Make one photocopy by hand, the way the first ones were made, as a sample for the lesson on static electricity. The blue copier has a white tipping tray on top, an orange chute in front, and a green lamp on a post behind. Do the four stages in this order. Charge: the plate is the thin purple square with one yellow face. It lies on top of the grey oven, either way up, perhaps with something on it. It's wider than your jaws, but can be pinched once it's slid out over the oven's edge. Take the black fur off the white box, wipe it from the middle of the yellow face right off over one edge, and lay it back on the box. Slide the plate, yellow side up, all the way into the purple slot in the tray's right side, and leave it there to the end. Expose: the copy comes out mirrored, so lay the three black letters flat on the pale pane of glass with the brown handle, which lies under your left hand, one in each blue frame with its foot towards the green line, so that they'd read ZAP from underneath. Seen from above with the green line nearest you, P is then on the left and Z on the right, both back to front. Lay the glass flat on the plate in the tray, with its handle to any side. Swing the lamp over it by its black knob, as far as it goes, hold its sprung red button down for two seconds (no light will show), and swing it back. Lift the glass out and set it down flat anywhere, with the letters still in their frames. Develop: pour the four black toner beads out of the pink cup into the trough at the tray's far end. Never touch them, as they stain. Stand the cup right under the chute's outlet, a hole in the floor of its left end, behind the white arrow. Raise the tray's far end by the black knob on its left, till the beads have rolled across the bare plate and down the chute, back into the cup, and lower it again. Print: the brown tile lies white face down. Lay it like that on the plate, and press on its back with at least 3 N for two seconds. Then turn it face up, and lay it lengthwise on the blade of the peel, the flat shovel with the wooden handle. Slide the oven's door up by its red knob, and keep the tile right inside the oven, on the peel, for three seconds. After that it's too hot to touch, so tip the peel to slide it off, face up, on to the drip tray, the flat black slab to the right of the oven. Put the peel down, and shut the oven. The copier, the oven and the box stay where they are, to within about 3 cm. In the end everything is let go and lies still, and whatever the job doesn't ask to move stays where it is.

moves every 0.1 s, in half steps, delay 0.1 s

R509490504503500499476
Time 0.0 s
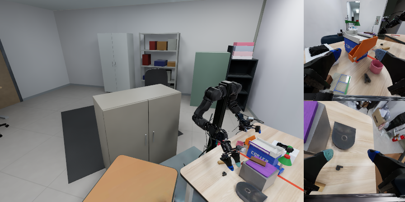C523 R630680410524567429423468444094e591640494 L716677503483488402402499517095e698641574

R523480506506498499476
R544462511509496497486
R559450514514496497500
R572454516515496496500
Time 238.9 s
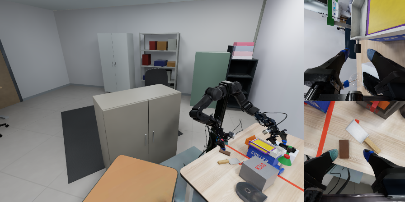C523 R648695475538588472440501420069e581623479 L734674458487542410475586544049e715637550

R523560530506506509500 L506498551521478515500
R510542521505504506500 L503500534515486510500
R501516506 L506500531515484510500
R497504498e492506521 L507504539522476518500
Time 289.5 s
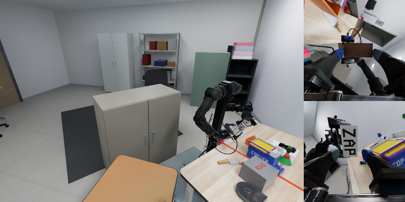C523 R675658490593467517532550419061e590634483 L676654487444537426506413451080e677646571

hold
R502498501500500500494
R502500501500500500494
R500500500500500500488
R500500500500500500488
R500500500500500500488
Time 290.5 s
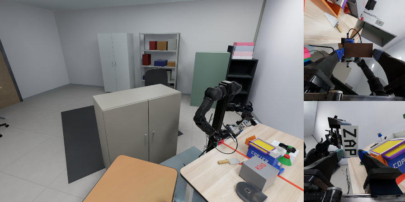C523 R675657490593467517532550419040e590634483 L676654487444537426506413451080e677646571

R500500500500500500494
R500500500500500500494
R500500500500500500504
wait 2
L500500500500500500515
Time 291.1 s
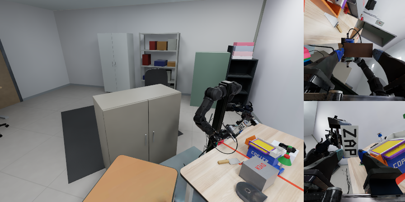C523 R675657490593467517532550419040e590634483 L676654487444537426506413451080e677646571

L500500500500500500515
L500502500500500500510
hold
hold
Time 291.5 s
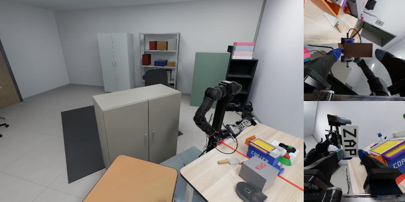C523 R675657490593467517532550419040e590634482 L676654487444537426507413452093e677646571

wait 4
R498506496497498505500 L505496506
R496512492495498511500 L511492515
R490518483490498518500 L524488529
R486522481487496523500 L530486540501502496500e499496509
R484528474483494527500 L541500538500506478500e509496508
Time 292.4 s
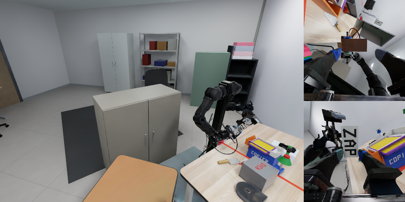C523 R673662488596480521528549417040e588631481 L680652492443537426506413452094e678645573

R483530471481494531500 L546512532498508467500
R483530469480494532500 L543520525500512461500
R483530469480494532500 L540524520501512460500
R483530469478494531500 L538524519500514461500
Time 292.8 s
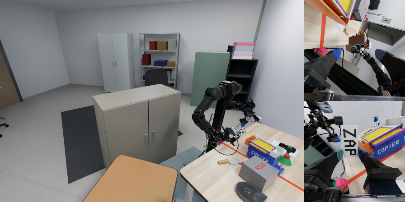C523 R670669483596507527522543413040e584625477 L688655497449549429482414453094e682644575

R483530469478494531500 L539522517500514461500
R484530470480494532500 L539524517500512461500
R484528470480496532500 L540524516500512461500
R483528469480494532500 L542526517500512461500e532478527
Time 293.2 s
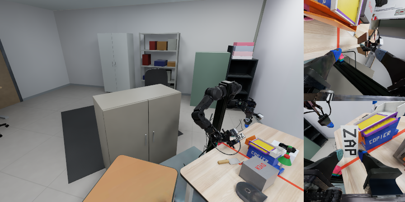C523 R666677477590534528516535408040e583621474 L695659500457561433454422458094e688642579

R482530470481494531500 L540528520500512461500e530472533
R483530469481494531500 L534528521502514462500
R483530471480494532500 L532528520502514462500
R484530470480494532500 L534526518502514462500
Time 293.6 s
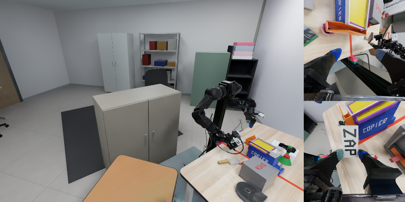C523 R662684471577559526513525404040e583618472 L703664503471570435431438464094e691638583

R483530471481494531500 L534526521502512462500
R483532471480494532500 L535526519502512462500e510476524
R485530473480494532500e513514499 L537526521502514462500e510476524
R487530474481494531500e514518500 L535526519502514462500
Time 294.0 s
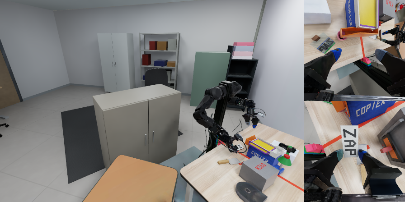C523 R657692465558580519513514402040e585618470 L711668507486576437413460471094e692634587

R487530474483496532500 L532526520501514464500
R483532476483494532500 L532524520500514466500
R487526474483494527500 L531522519502510470500
R489520480489496519500 L524516514503506478500
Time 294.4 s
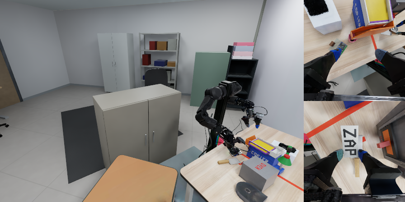C523 R654698461538592510515505401040e589621470 L718673510500577437404483479094e691632590

R495518487492498512500 L515512510501506484500
R495518489493500510500 L513510509500506486500
R496518492495500507500 L512510508501504488500
R496516492497498505500e507516507 L510508507501504491500
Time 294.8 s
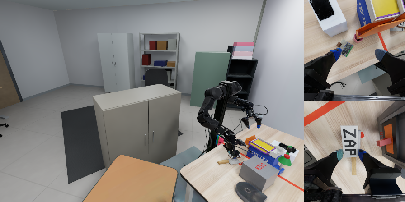C523 R653701459532595507515502401040e592624469 L721674511506577437402493483094e690631591

R494514491495498507500e506516509 L508508506501504491500
R497514498498500506500 L510508507501502491500
R496516499498500506500 L507508507501504491500
R494512498 L504506505500502493500
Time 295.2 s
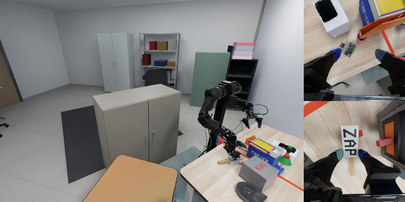C523 R653704457528596504516500401040e593626470 L723675512509577436401500485094e690631591

R496506499 L502504504
R497504501
R499504502
R498502503
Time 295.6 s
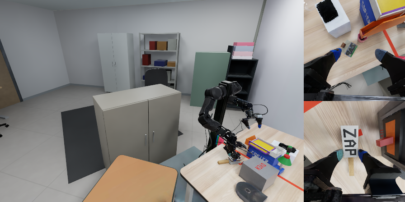C523 R653704457528596504516499401040e593626470 L723676512510576436401501485094e690630592

R496502502
R496502502
R496502502
R496502502
R496502502
R496502502
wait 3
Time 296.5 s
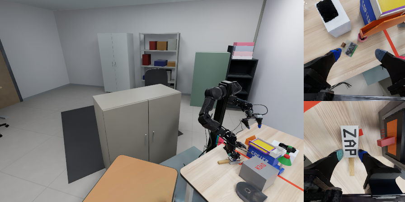C523 R652705457527596504516500401040e594626470 L723676513511576436401501485094e689630592

hold
R502504501
R503508502
R502512501
R503514502502500501500
R502512501
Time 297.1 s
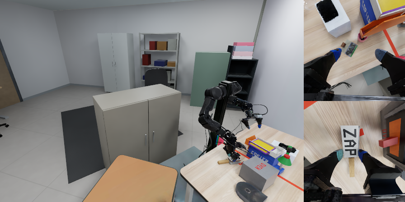C523 R652707457527596504516500401040e594627470 L723676513511576436401501485094e689630592

R501512498
R501512498
R501514498
R500512500
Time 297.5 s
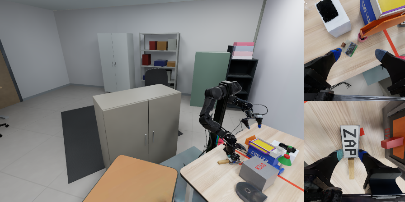C523 R652709457526596504516500401040e596628471 L723676513511576436401501485094e689630592

R500506500
hold
hold
hold
R502502501500500500514
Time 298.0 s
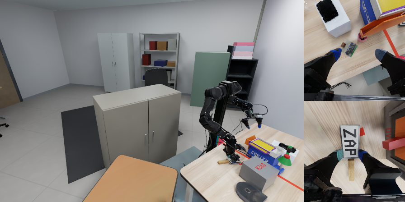C523 R652710457527596504516500401040e596629471 L723676513510576436401501485094e689630592

R500502500500500500511
R500500500500500500506
hold
hold
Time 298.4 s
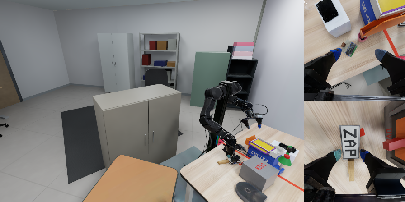C523 R653710457527596504516500401050e596628471 L723676513510576436401501485094e689630592

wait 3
R500494500
R502490501
R503472502501502498500
R501456498
R506460492495516489500
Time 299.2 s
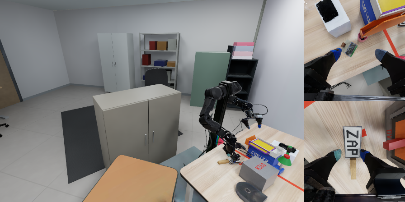C523 R652706459526596506516502401050e594627471 L723676513510576436401501485094e689630592

R508472491491530484500
R502486497491534484500
R503494499493534483500
R504494498493534483500
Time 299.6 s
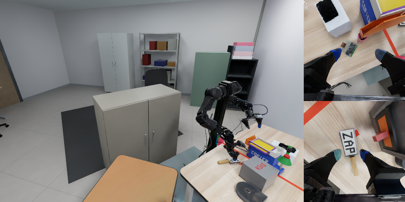C523 R654702457537593492493494400050e589626473 L723676513510576436401501485094e689630592

R502494497494534484500
R502494497494534484500
R502494494491534484500
R502496497493534483500
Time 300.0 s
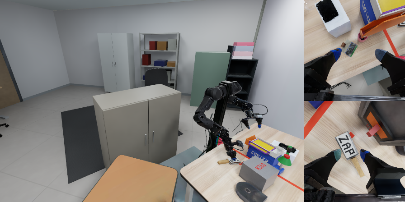C523 R653701455542587476467490406050e586627477 L723676513510576436401501485094e689630592

R502496497493534483500
R504494498494534484500
R505492496493536483500e497524537
R507492493493536483500e500528542
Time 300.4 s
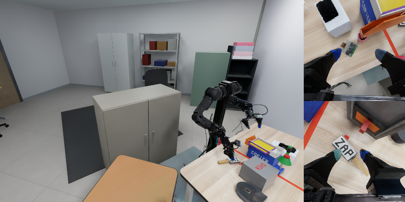C523 R654700454544580460444490418050e585630482 L723676513510576436401501485094e689630592

R506492495494534484500
R507488486493534483500
R508484481493536483500
R510482475493536483500
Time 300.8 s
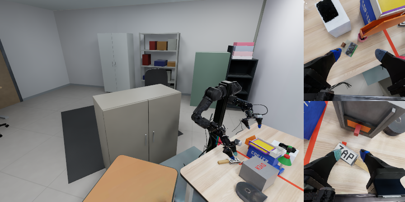C523 R656698452542572445425494434050e587635490 L723676513510576436401501485094e689630592

R511480471491536484500e523532550
R508488474495526489500e525530549
R504500483499516494500
R501504484499510497500
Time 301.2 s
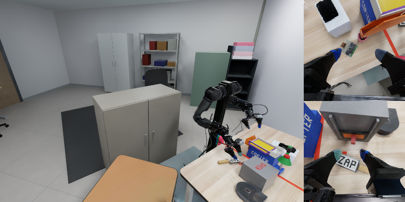C523 R658695447538566435414499449050e591640497 L723676513510576436401501485094e689630592

R505502482498508496500
R509498480496508495500e522516525
R506498480498510496500e524516529
R501502488499508497500
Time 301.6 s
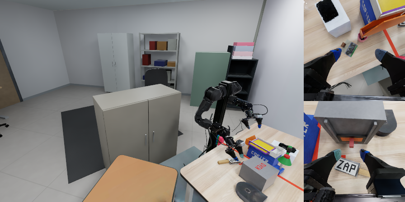C523 R660695444536564432411501454050e594642499 L723676513510576436401501485094e689630592

R498504496
hold
hold
hold
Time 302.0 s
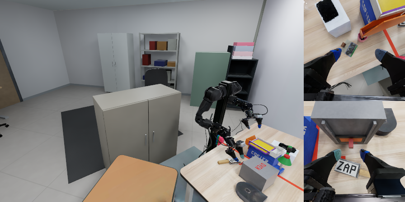C523 R659696444535564432411501455050e595643501 L723676513510576436401501485094e689630592

R500504493500502500494
R504508488500500500494
R509510484501500498488
R509508480499500497491e525510510
R507508483498500499495e524510514
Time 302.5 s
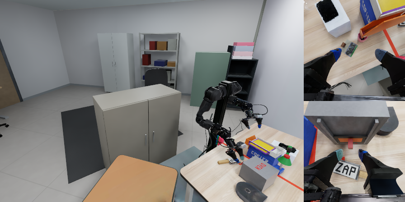C523 R661697441536564432411501454037e597644501 L723676513510576436401501485094e689630592

R504510488
R502512490
R507508486
R507506483
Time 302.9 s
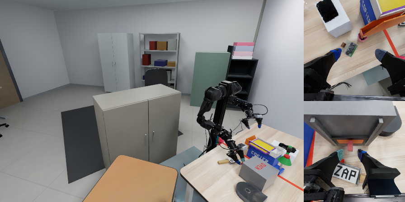C523 R661700440535564432411501454037e600645502 L723676513510576436401501485094e689630592

R506504487
R504500491e513504506
R503498495e510504510
hold
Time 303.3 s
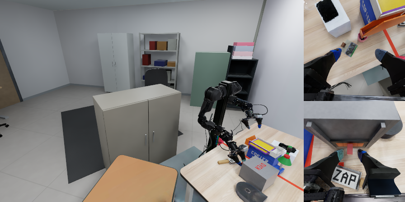C523 R662700437536563431411501455037e602646502 L723676513510576436401501485094e689630592

hold
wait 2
R500502500500502500494
R500502500500500500494
R500500500500500500488
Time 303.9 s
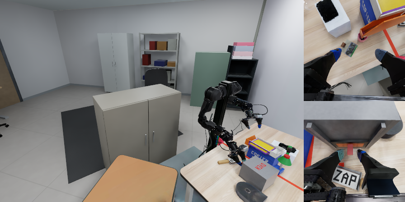C523 R662701438536564432411501455031e603646502 L723676513510576436401501485094e689630592

R498498499500500500488
R498498499500500500488
R498498499500500500488
R501498498500500500490
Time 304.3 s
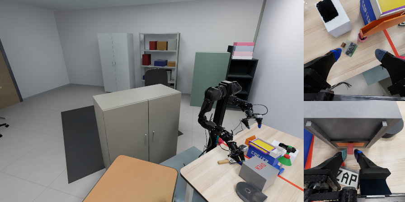C523 R662701438535564432411501455014e603646502 L723676513510576436401501485094e689630592

R501498498500500500492
R501498498500500500495
R501498498498502499495
R501498498498500499504
